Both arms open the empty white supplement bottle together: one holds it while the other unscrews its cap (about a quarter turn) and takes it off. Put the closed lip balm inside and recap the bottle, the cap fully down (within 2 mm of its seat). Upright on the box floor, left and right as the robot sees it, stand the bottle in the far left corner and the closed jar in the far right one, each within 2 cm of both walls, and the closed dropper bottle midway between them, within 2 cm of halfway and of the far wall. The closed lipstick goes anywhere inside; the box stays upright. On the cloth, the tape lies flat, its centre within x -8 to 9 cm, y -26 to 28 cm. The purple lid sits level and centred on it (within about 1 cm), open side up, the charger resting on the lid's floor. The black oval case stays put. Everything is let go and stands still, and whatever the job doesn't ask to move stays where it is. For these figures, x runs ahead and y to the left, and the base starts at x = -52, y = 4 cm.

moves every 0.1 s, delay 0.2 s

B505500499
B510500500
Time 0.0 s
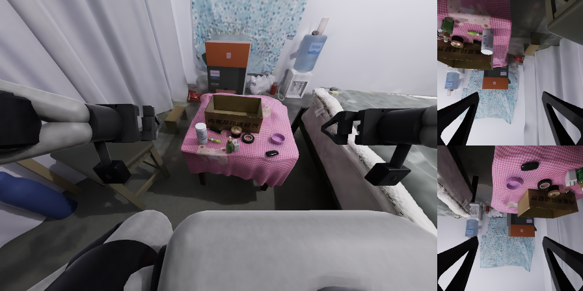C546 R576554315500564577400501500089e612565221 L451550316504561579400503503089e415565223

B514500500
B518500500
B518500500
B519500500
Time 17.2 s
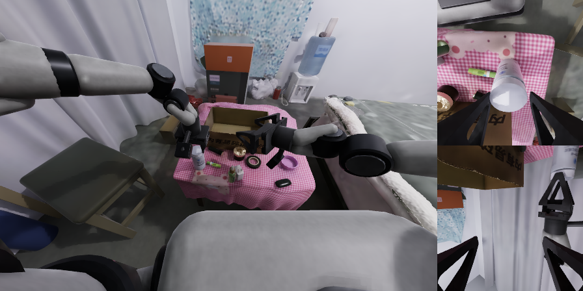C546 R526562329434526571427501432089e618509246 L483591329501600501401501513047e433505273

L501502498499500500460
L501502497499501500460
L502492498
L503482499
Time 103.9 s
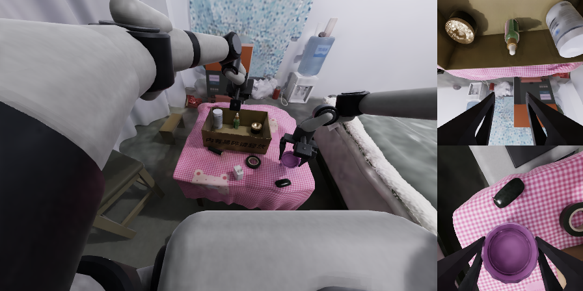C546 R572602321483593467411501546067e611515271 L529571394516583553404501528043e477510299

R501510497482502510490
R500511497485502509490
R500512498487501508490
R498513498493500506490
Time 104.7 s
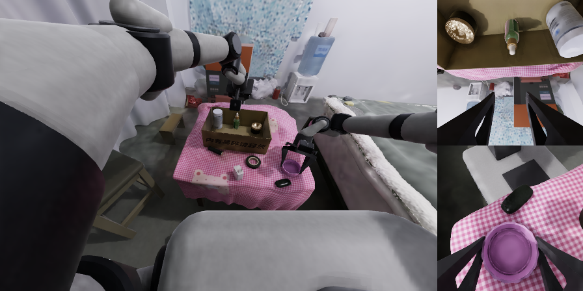C546 R575610320468575442413502550067e607530282 L529571394516583553404501528043e477510299

R497503500500500501519
R497503499499500501519
R497503499499500501518
R497502499
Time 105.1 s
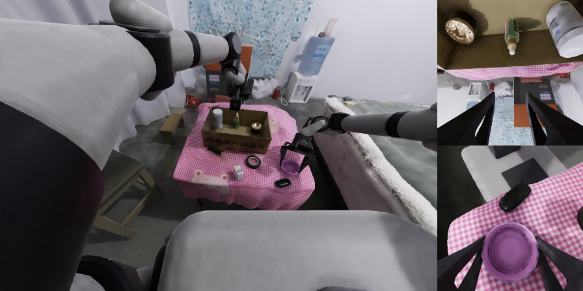C546 R575610320468575442413501550081e606529283 L529571394516583553404501528043e477510299

R498501499
R499501499
R499501499
R499501499503499499500
R500500499505500498500
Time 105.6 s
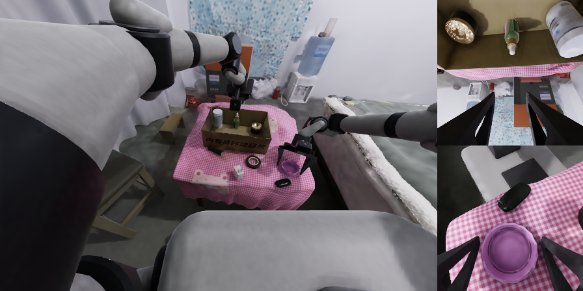C546 R574611320467575442413501550085e606529283 L529571394516583553404501528043e477510299

R500497502510500495500e498477494
R503494505513501493500e500470490
R503492507516500491500
R501492507517501491500
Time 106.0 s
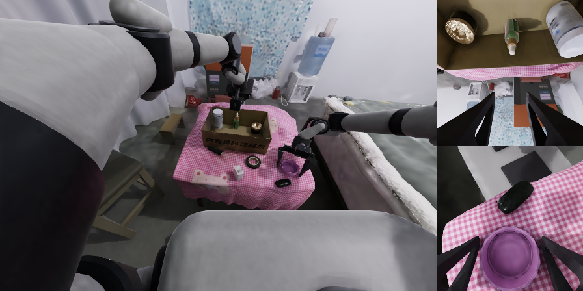C546 R575612319473582449413502549085e606524281 L529571394516583553404501528043e477510299

R504494504517501491500
R505494505517501491500
R504493506517501491500
R503493505517501491500
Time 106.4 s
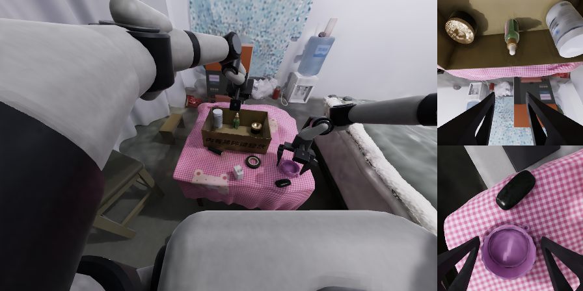C546 R575611321484594469413501549085e608513274 L529571394516583553404501528043e477510299

R503493505516501491500
R503493505516501492500
R502493505514501494500
R503494504511500495500
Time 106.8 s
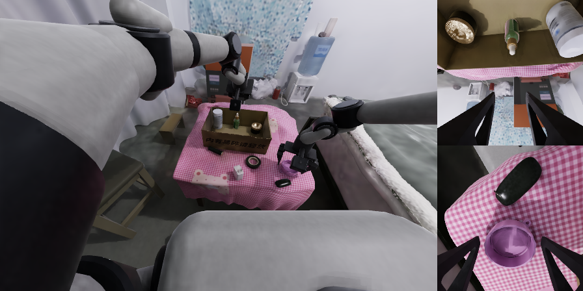C546 R575610322496599490413502550085e609507266 L529571394516583553404501528043e477510299

R502496504506500497500
R501497503
R501498502
R501498502
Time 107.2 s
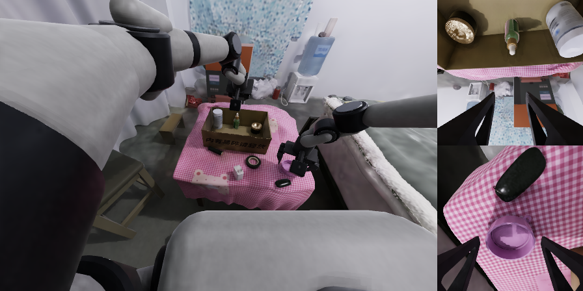C546 R576609322501600498413502550085e609504263 L529571394516583553404501528043e477510299

R501498502
R501497502
R500498502
hold
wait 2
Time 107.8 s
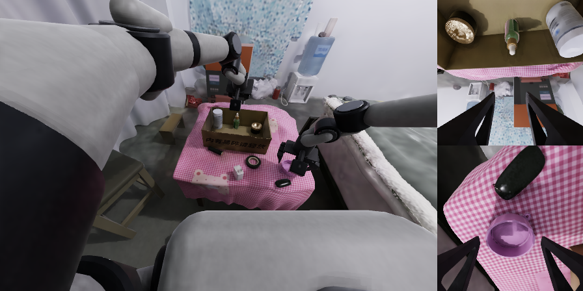C546 R576608322501600499413501550085e609504262 L529571394516583553404501528043e477510299

R500504500
R501509501
R501510500
R499510498
R500505499500500500460
R500503500500500500460
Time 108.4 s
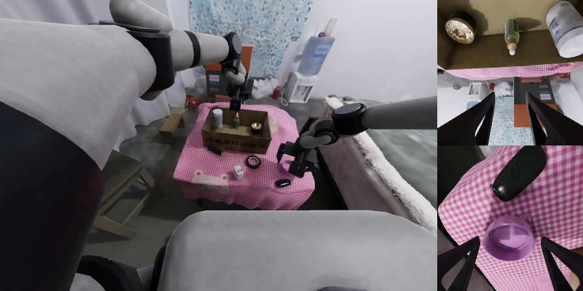C546 R576611322501600500413501550085e609505263 L529571394516583553404501528043e477510299

R500502499499500500460
R500502499499500500460
R499501499499500500460
R499501499499500500460
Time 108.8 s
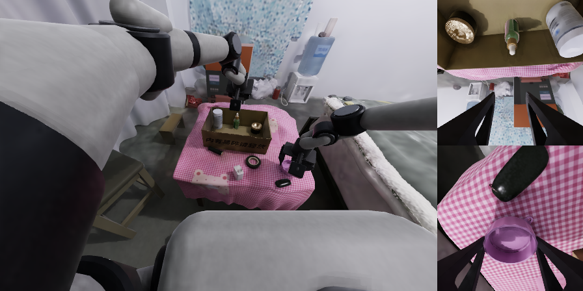C546 R576611323501600500413500550067e609505263 L529571394516583553404501528043e477510299

R499492499
R499483500
R488472503500496500490
R477464507501493500490
R465473509501489501490
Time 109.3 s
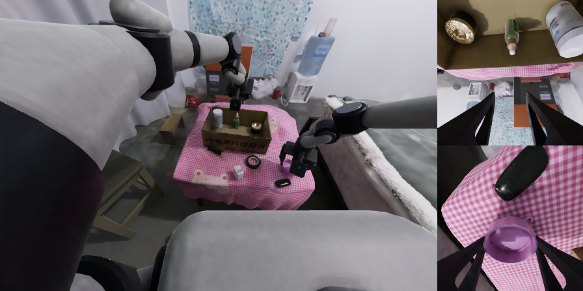C546 R576607323502600499413502549067e608504263 L529571394516583553404501528043e477510299

R461486509500487500490
R464495506499488500490
R464495506499489500490
R465495506499489500490
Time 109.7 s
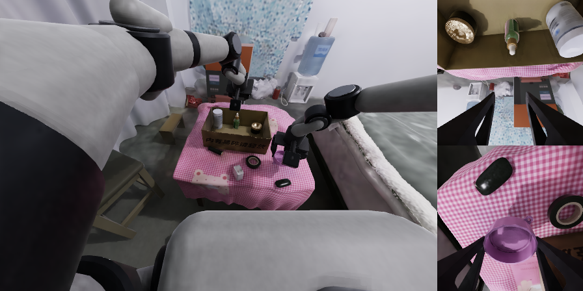C546 R562600327501600501406501535067e605502267 L529571394516583553404501528043e477510299

R467495506499489500490
R479497504499493500490
R484499503499496500490
R485500504499497500490
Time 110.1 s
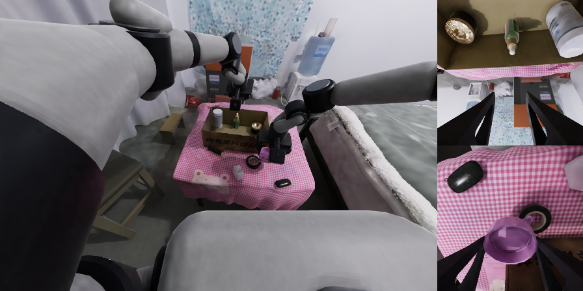C546 R550598329501600501403500523067e601503274 L529571394516583553404501528043e477510299

R483499504499497500490
R485499503
R489499503499498500490
R491499503
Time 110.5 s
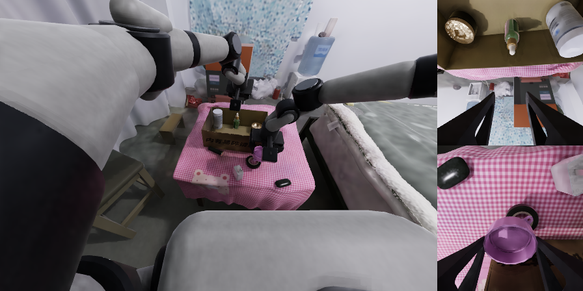C546 R545599330501600500402501519067e599504277 L529571394516583553404501528043e477510299

R494499502
R495501501
R495502501
R494503502
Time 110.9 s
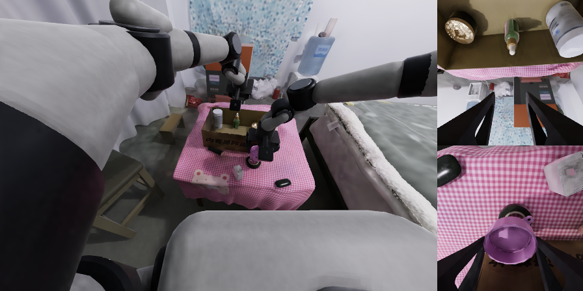C546 R543599331501600500402501518067e597505279 L529571394516583553404501528043e477510299

R495503502
R497501502
R498499502
R499498502
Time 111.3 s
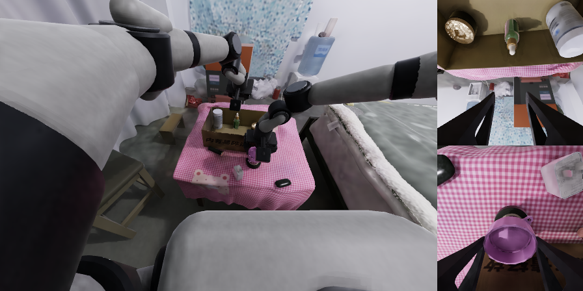C546 R541601331500600499402501518067e597505281 L529571394516583553404501528043e477510299

R499498502
R499498502
R499498502
hold
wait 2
